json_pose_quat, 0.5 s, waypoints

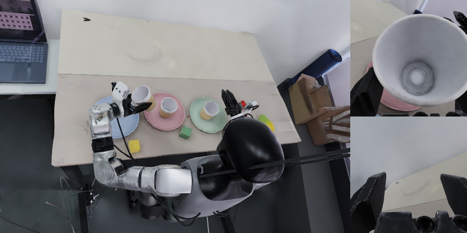R 331 -158 196, 91 34 23, 41 -74 -54, 58. L 307 167 164, 44 -89 -11, -79 -44 42, 63. Camera -80 304 806, 42 -32 -85, -14 -95 29
{"right": {"position": [0.331, -0.158, 0.196], "rotation": [0.355, -0.616, 0.072, -0.700], "gripper": 0.058}, "left": {"position": [0.307, 0.167, 0.164], "rotation": [0.467, 0.705, -0.246, 0.474], "gripper": 0.063}}

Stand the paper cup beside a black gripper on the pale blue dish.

{"right": {"position": [0.348, -0.229, 0.167], "rotation": [0.175, -0.743, 0.233, -0.602], "gripper": 0.057}, "left": {"position": [0.309, 0.255, 0.107], "rotation": [0.218, 0.809, -0.335, 0.431], "gripper": 0.061}}
